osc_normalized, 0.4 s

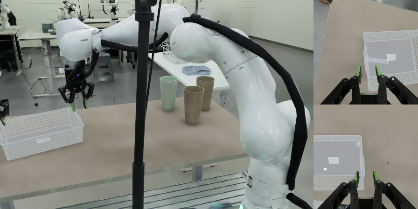R 540 93 115, 3 -1 -100, 25 -97 1, 44. L 456 379 120, 44 -6 -89, 18 -97 16, 43. Camera -533 90 549, 88 -27 -38, -29 -96 0

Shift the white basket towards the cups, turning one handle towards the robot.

[0.012, 0.067, -0.028, -0.003, 0.030, -0.030, 0.00, 0.009, 0.030, -0.015, -0.024, -0.001, 0.047, 0.00]
